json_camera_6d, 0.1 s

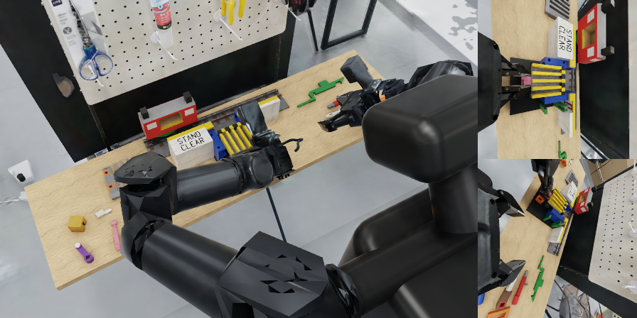R 235 -118 1099, -57 6 82, 58 -67 46, 91. L 25 -3 1111, -27 3 96, 89 -37 26, 20. Camera 1080, 0 -56 -83
{"right": {"position": [0.235, -0.118, 1.099], "rotation": [-0.573, -0.740, -0.351, 0.585, -0.670, 0.457], "gripper": 0.091}, "left": {"position": [0.025, -0.003, 1.111], "rotation": [-0.368, -0.927, -0.074, 0.891, -0.374, 0.256], "gripper": 0.020}}

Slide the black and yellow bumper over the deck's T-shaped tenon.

{"right": {"position": [0.235, -0.118, 1.099], "rotation": [-0.573, -0.740, -0.352, 0.585, -0.670, 0.457], "gripper": 0.092}, "left": {"position": [0.022, -0.010, 1.113], "rotation": [-0.367, -0.927, -0.077, 0.891, -0.374, 0.256], "gripper": 0.000}}
